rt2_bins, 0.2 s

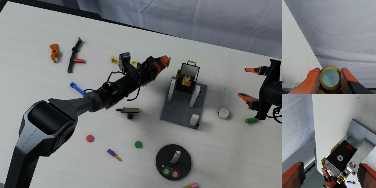R 492 -241 202, 51 58 -64, -76 -5 -65, 70. L 551 15 123, 78 -62 -9, 1 -13 99, 26. Camera 68 -32 895, 41 10 -91, 25 -97 0

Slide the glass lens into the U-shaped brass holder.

0 128 128 128 128 128 128 80 123 121 128 122 128 125 255
